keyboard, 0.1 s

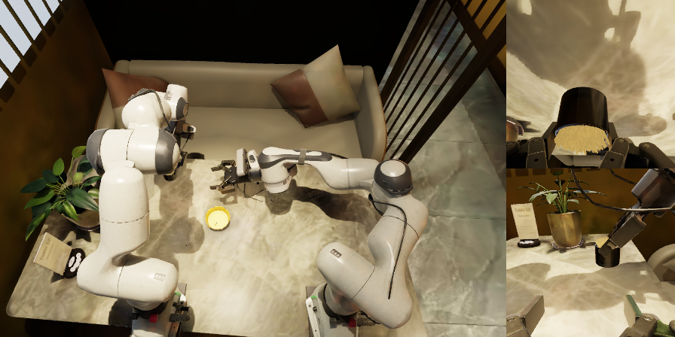R -161 1063 638, -97 23 -3, -2 3 100, 88. L -343 1064 674, -16 75 -64, 98 3 -21, 59. Camera 1165, 1 84 54, 100 -1 0

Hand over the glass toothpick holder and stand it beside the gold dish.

R> a7 f1 s1 L> d14 r1 s4 q1 x40
